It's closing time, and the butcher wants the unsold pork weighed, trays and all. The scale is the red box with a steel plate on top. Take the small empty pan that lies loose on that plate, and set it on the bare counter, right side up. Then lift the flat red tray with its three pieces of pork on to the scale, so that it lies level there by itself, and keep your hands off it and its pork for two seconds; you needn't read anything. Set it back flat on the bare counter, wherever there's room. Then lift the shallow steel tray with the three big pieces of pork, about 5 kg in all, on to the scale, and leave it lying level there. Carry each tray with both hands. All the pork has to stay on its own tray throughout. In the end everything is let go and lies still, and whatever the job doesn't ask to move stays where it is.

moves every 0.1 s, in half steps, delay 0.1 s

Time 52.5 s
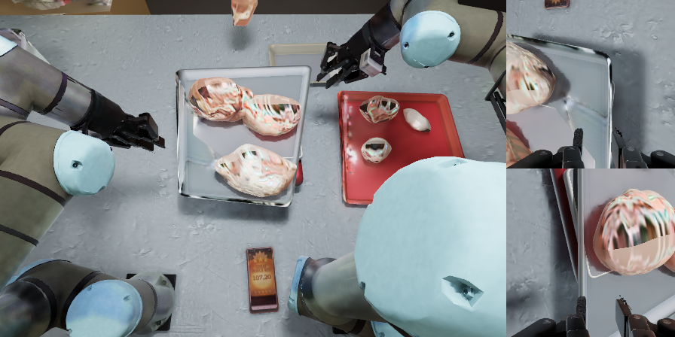C567 R550631370455589511413454519030 L444628319540591506409541490029

done
